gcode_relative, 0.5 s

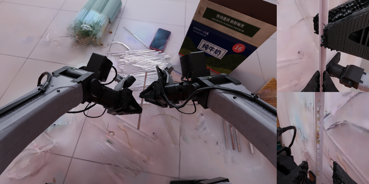R 310 -41 124, 14 79 -59, -13 -58 -81, 32. L 260 -16 126, -18 -80 -58, -9 -57 82, 6. Camera 119 -1 570, 43 -3 -90, -3 -100 2

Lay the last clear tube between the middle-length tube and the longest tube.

T1 G91 G1 X0.0 Y-0.3 Z0.5 A0.0 B0.0 C0.0 S32.3
T2 G91 G1 X1.4 Y-0.1 Z0.9 A0.0 B0.0 C0.0 S0.5
